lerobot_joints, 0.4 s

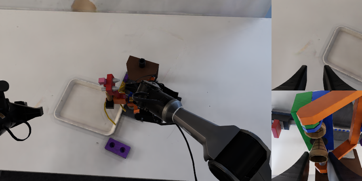R joints 42 111 -80 -33 50 -107, 361 -36 116, 49 -9 -87, 15 99 -2, 23. L joints 8 49 -46 -2 54 1, 227 331 247, 58 12 -80, 17 -99 -3, 22. Camera -1 -14 873, 43 4 -90, 6 -100 -2
{"right_j1.pos": 42.0, "right_j2.pos": 111.4, "right_j3.pos": -79.9, "right_j4.pos": -32.7, "right_j5.pos": 49.8, "right_j6.pos": -106.7, "right_grip.pos": 23, "left_j1.pos": 7.6, "left_j2.pos": 48.6, "left_j3.pos": -45.5, "left_j4.pos": -1.6, "left_j5.pos": 53.9, "left_j6.pos": 0.8, "left_grip.pos": 22}

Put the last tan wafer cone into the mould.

{"right_j1.pos": 42.0, "right_j2.pos": 111.5, "right_j3.pos": -79.7, "right_j4.pos": -32.9, "right_j5.pos": 49.5, "right_j6.pos": -106.4, "right_grip.pos": 23, "left_j1.pos": 7.6, "left_j2.pos": 48.6, "left_j3.pos": -45.5, "left_j4.pos": -1.6, "left_j5.pos": 53.9, "left_j6.pos": 0.8, "left_grip.pos": 25}
